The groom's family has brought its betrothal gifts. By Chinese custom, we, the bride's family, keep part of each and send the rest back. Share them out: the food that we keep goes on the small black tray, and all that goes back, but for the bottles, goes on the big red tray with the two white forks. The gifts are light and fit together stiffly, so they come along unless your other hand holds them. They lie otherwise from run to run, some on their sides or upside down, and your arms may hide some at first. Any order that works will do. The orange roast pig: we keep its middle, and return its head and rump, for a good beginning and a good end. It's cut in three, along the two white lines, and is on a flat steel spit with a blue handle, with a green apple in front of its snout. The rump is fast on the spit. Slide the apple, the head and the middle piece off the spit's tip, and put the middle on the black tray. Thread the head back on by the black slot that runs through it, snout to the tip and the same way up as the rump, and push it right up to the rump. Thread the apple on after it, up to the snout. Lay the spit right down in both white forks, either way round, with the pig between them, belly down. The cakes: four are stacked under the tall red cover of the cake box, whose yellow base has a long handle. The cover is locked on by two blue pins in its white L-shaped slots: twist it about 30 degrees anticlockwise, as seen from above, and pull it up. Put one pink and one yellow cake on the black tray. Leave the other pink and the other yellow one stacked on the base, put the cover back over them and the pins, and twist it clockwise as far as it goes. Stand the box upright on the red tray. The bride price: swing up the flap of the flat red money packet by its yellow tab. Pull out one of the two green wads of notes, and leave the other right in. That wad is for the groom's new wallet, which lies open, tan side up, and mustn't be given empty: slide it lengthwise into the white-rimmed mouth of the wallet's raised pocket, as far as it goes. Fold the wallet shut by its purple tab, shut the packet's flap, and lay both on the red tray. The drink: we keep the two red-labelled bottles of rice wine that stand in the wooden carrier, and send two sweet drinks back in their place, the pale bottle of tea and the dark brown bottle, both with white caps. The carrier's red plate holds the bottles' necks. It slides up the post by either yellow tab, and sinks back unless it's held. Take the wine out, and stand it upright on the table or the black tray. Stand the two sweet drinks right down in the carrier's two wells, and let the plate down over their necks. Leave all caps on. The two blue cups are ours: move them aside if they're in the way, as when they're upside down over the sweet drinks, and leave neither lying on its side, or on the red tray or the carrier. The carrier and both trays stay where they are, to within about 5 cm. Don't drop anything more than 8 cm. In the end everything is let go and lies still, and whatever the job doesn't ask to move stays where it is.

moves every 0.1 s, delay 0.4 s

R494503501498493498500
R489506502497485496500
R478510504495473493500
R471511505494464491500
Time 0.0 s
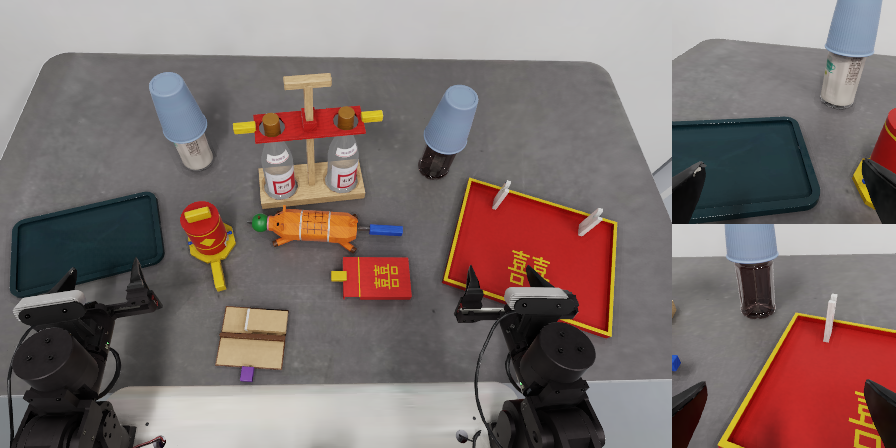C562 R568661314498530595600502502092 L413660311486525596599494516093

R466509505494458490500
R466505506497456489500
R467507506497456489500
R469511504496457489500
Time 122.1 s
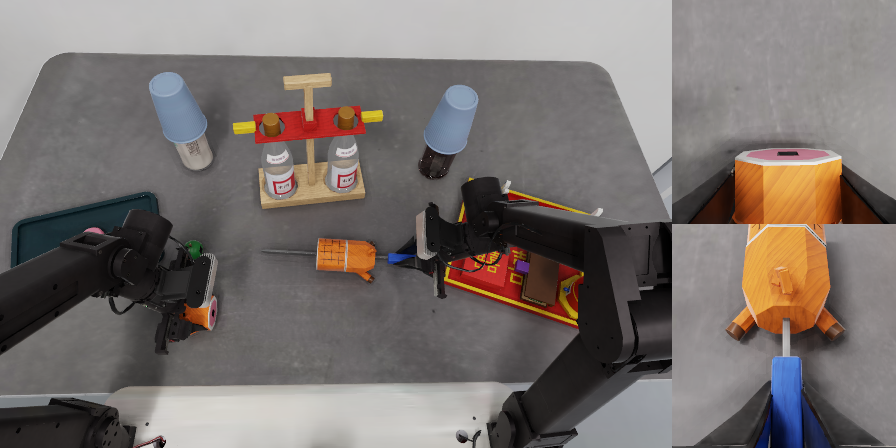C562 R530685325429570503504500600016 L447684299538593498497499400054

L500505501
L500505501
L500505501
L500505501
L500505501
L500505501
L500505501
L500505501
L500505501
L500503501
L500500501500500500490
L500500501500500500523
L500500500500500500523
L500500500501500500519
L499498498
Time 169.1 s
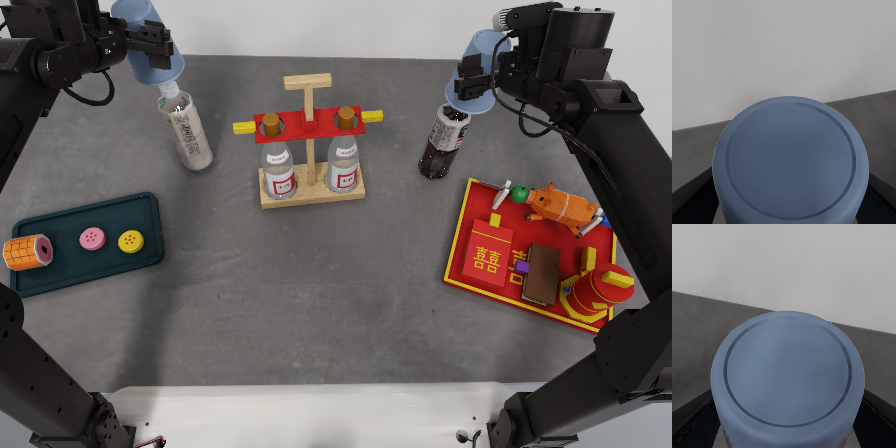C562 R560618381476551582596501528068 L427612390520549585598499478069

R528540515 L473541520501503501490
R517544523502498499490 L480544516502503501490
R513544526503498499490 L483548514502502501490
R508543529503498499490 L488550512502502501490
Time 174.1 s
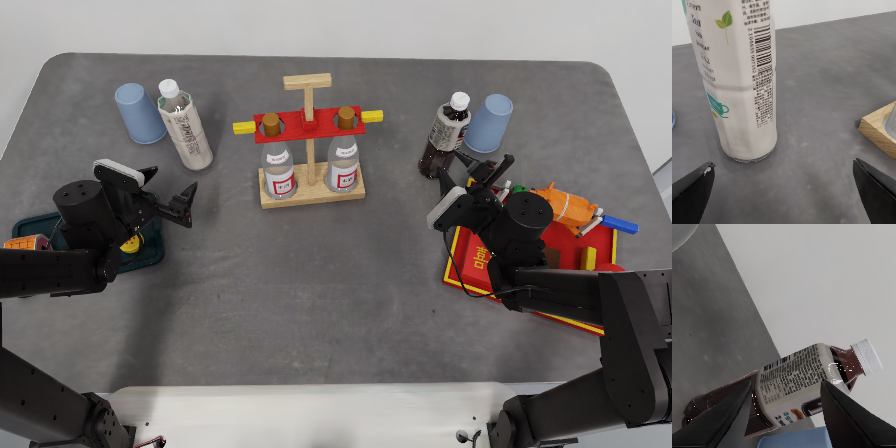C562 R543648359461510592532408524041 L435667355539534586591499459082

R478493512503500494500 L547492513505500497500
R492499507 L530495513502498498500
R498501503 L519498510
R502501501 L506500505
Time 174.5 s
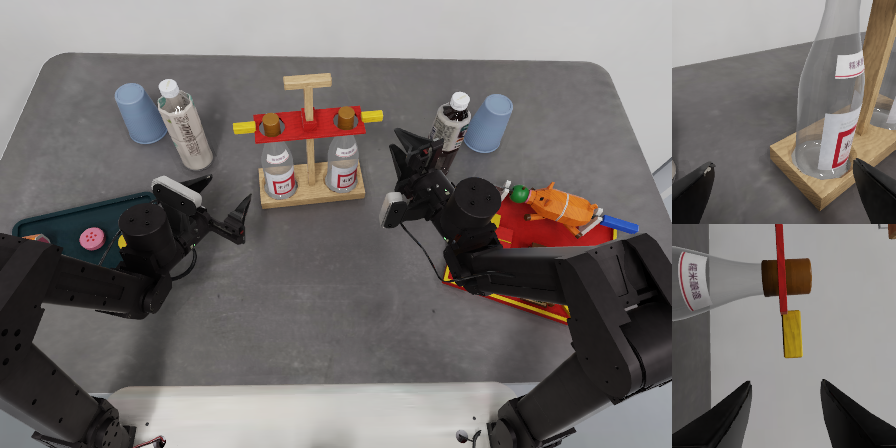C562 R522640364451499587502400500041 L461665352547523585587500451082

L501502501
L498502500
L499502500
L499502500
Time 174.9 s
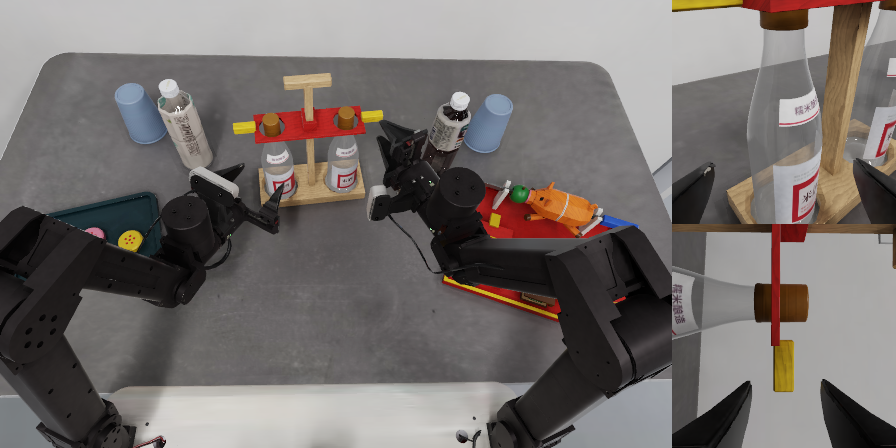C562 R520640366452500588500400500041 L470663357547520586588500452082

hold
hold
hold
hold
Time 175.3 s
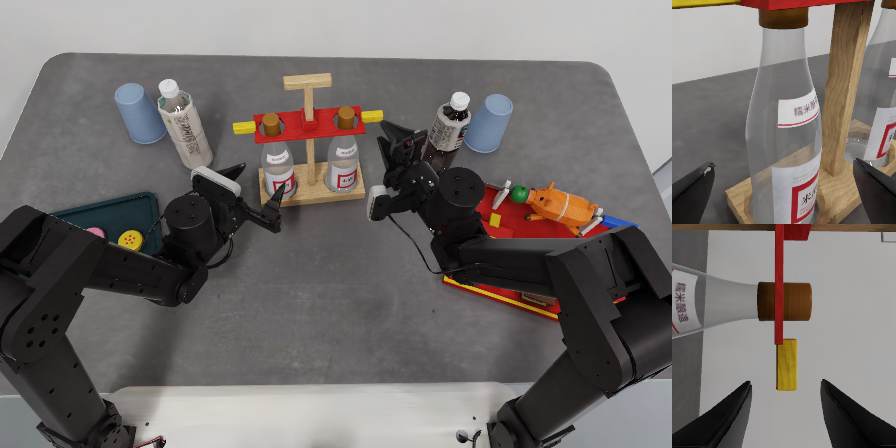C562 R520641366453501588499400501041 L470663357547521586588500452082

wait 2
R496500508 L504501507
R492499516 L508503515
R490502521 L511505520
R489504521 L511505520
R492504515 L511505520
R495504509 L511505520
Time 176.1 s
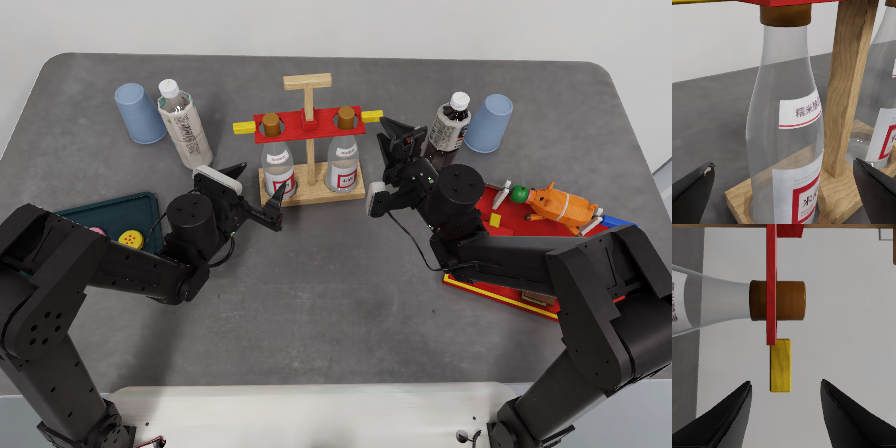C562 R519639369453499588500400499041 L471664359546521586588500453082

R498505504 L508504514
R499504501 L505503509
R499504500500500500460 L502502504500500500460
R499504500500500500460 L501501502500500500460
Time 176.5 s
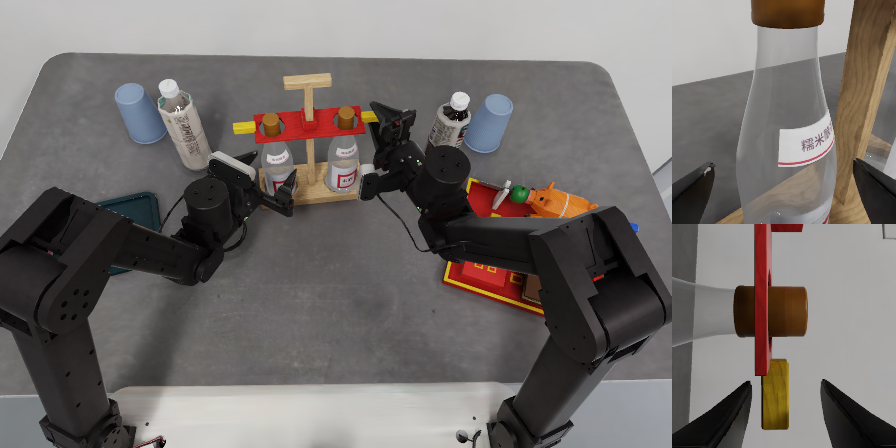C562 R516639375453500588500400500041 L475666367546521586588500453082

R499503500500500500474 L500501501501500500460
R500502500500500500487 L500500500501500500460
R500501500500500500487 L500500500501500500460
R500501500500500500487 L500500500500500500460
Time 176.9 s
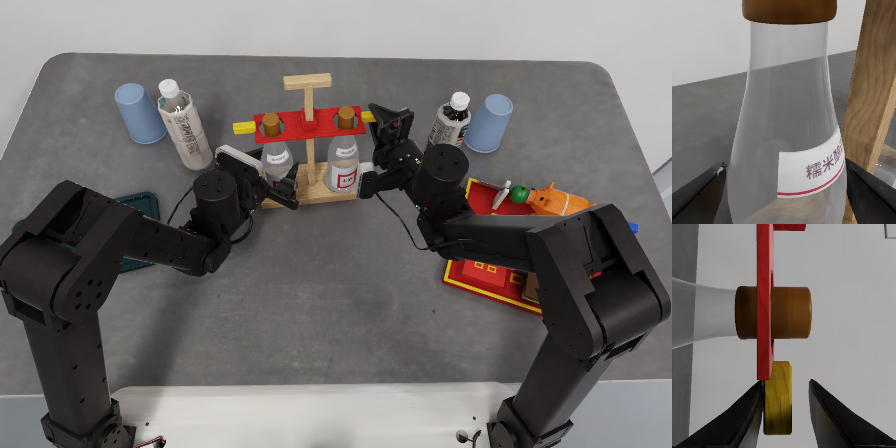C562 R515639375453500588500400500014 L476667370546521586588499453058

R500495500
R500489500
R500481500
R499476499
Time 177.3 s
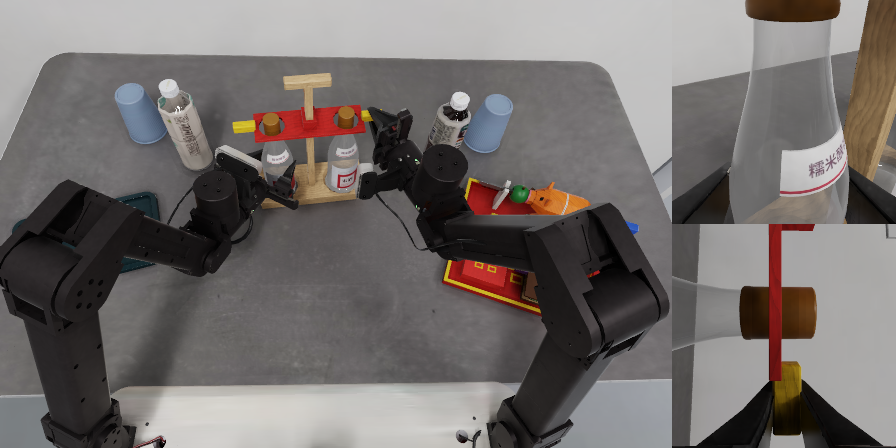C562 R516640375453500588500400500014 L476667370546521586588499453058

R499474499
R500473500
R500477500
R499481499
R499489499 L500492500
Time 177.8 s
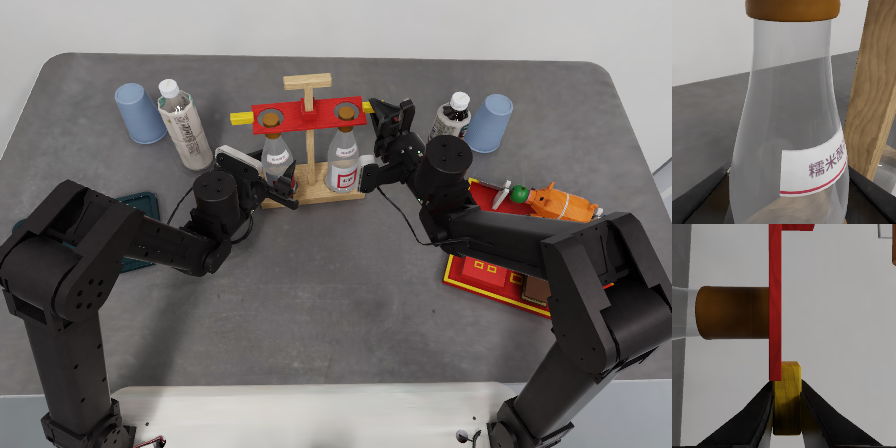C562 R516632375453500588500400500014 L476667370546521586588499453058

R500494500 L500484500
R500497500 L500478500
R499497500 L501470501
R500497500 L502471503505501498490
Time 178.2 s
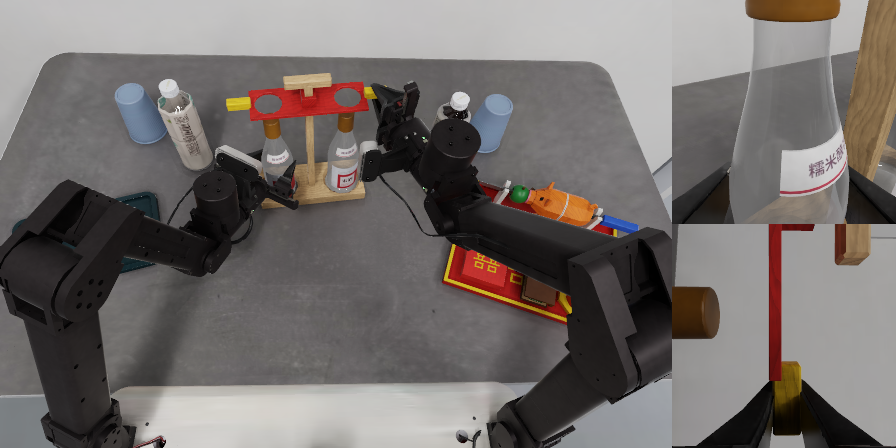C562 R516626375453500588500400500014 L476667370546521586588499453058

R500497500 L503473504507501497490
R500497500 L504474505508501497490
R500498500 L503474505508501496490
L503473505508501496490
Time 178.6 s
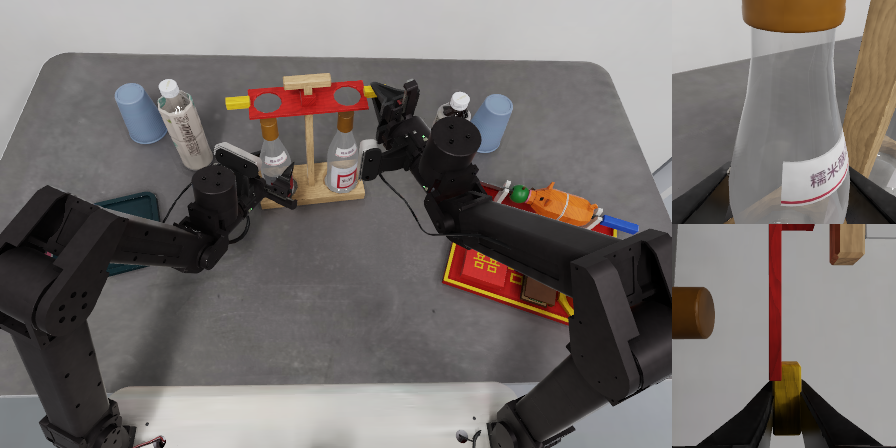C562 R515626375453501588500400501014 L475666368544529585589499454058

L504473505508501496490
L503476505507501497490
L502482504505500497490
L501490502503500499490
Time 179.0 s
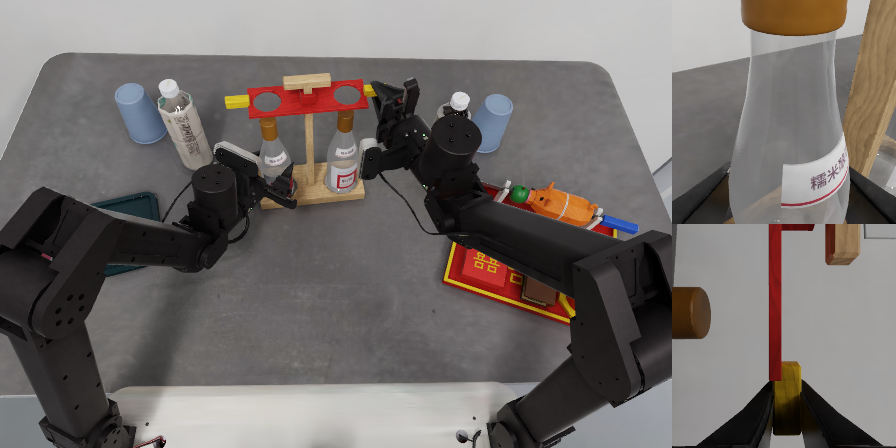C562 R515625375453501588500400501014 L475666368545529585589499453058

L500497500
hold
hold
hold
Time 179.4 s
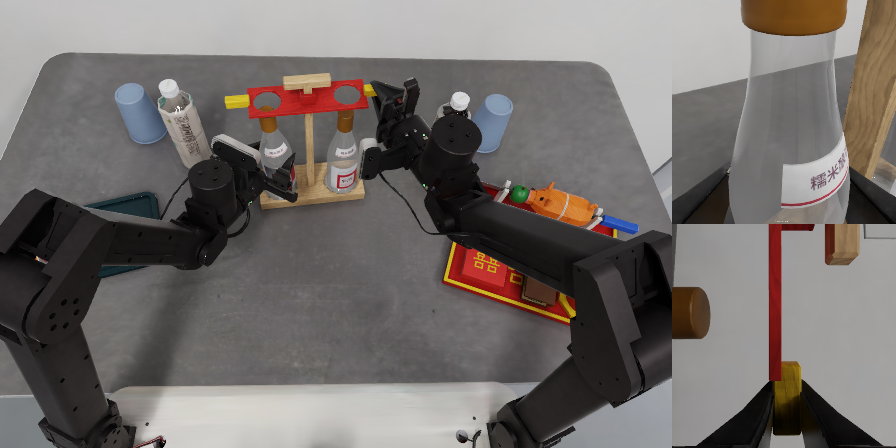C562 R515625375453501588500400501014 L476660369546522586588500453058

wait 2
L496500494
L492501487
L486502476
L482503470
L479502466
L479501464
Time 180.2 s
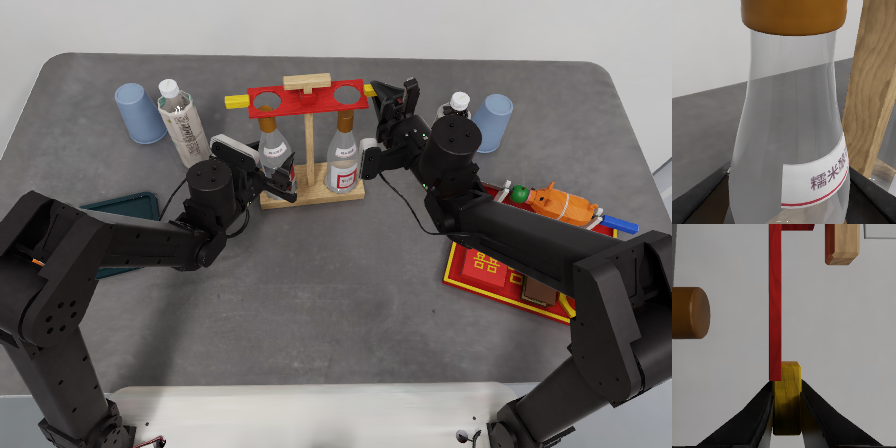C562 R515625375453501588500400501014 L475659367546522586588500453058

L494495461499501500490
L509490458497501501490
L523496455496501501490
L524509454494500502490
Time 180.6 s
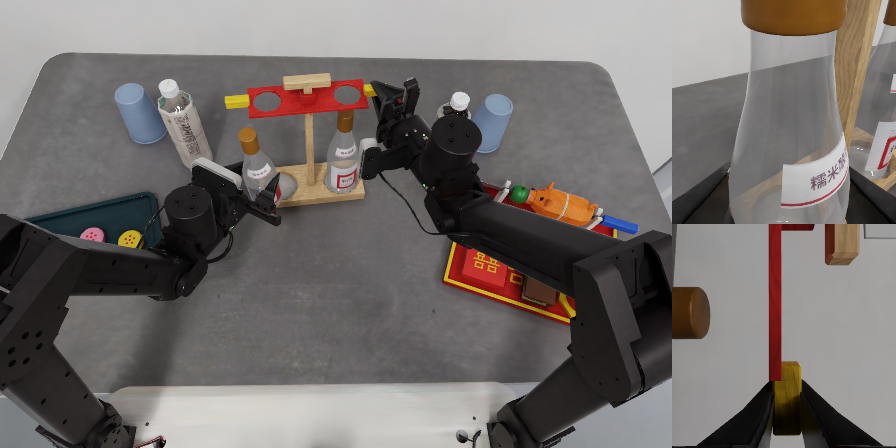C562 R515625375453501588500400501014 L468660354545522586589500454058

L518523461492498503490
L513526468494497503490
L507520480496496501490
L503515488498497500490
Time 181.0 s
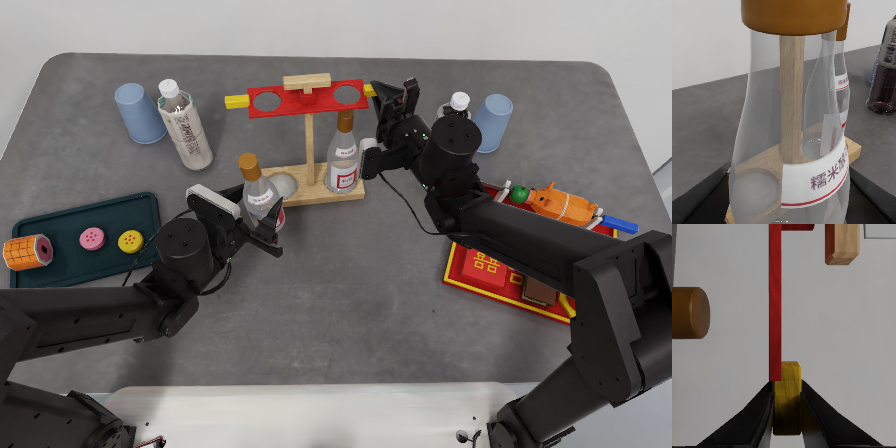C562 R515625375453501588500400501014 L476655338549523584587500450058

L498513497499497500490
L497515500
L496517500
L496517500
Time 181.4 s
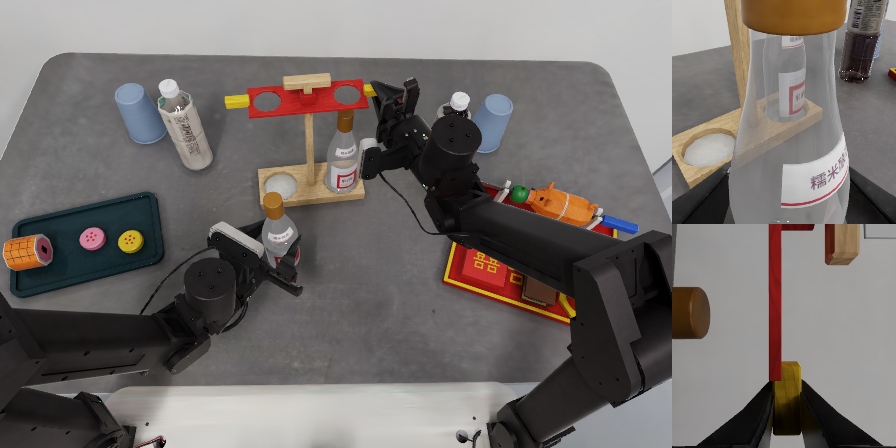C562 R515625375453501588500400501014 L481662328548528583587500450058

L497514500
L497512500
L496508500
L496506500
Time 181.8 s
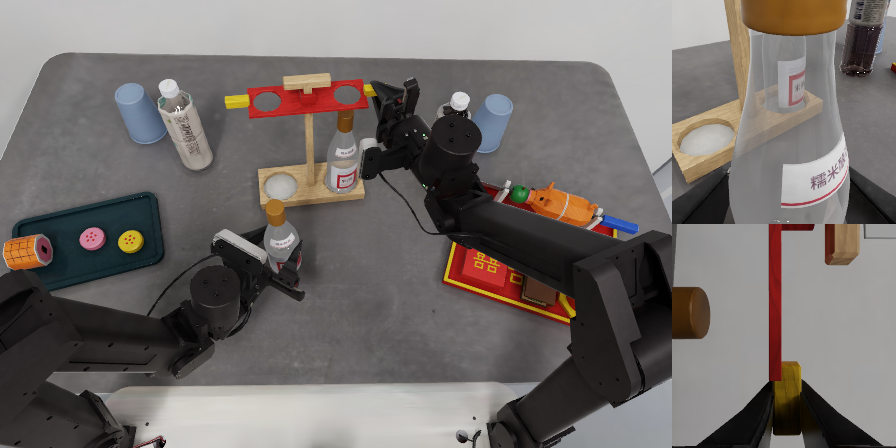C562 R515625375453501588500400501014 L481666328547528584587500451058

L496505500
L496506500
L496506500
L496506500
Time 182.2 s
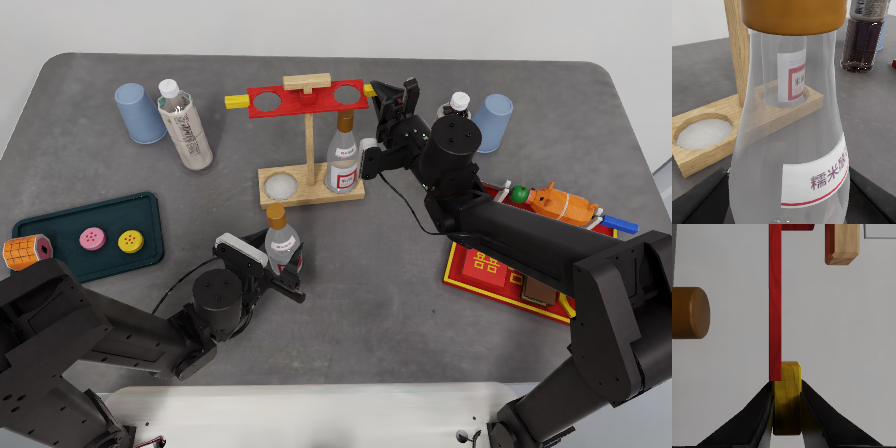C562 R515625375453501588500400501014 L481668328547527584587500451058

L496506499
L497504500
L498503500
L499503500
L499503499
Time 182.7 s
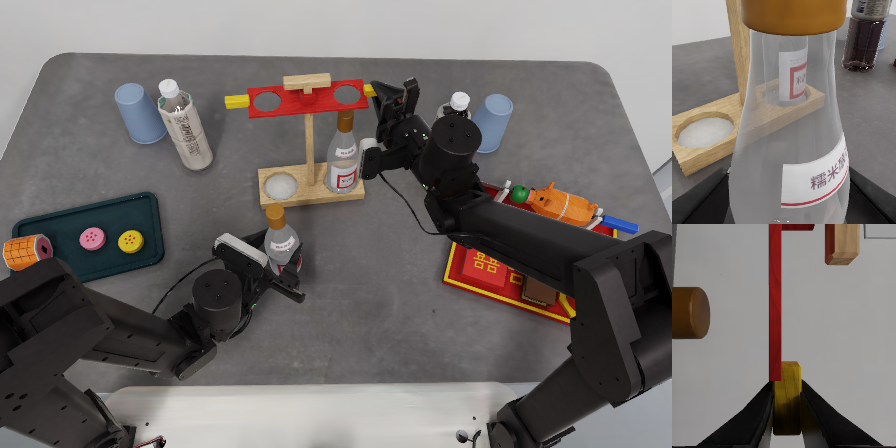C562 R515625375453501588500400501014 L481668328546528584588500452058

L499503499
L499503499
L499503499
L499503499
L500502499
L500502499
L500502499
L500502499
L500502499500500500535
L500502499500500500535
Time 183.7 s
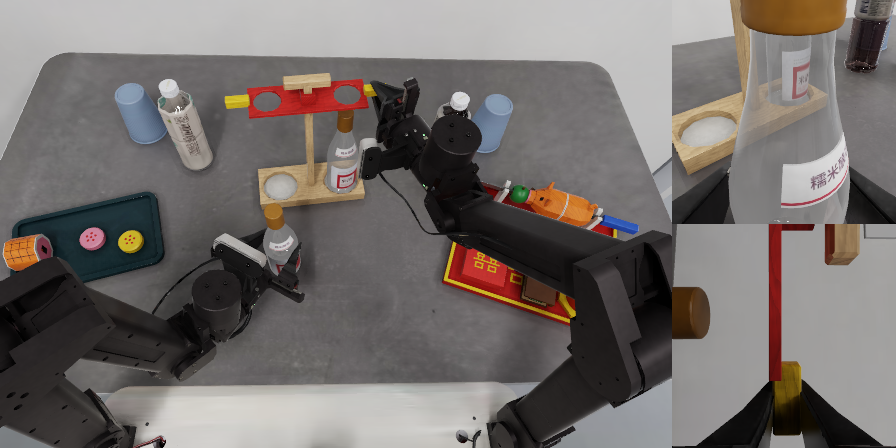C562 R515625375453501588500400501014 L480668328546528585588500453058

L499503499499500501530
L499506497498501502510
L492502484
L485495472
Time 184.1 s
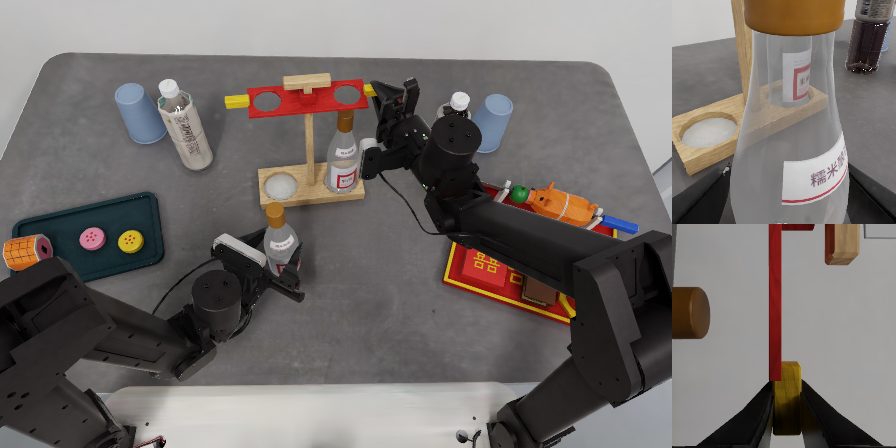C562 R515625375453501588500400501014 L480667329545525585588499453082

L479490470
L476489473
L463485496500502501500
L450482517500504501500
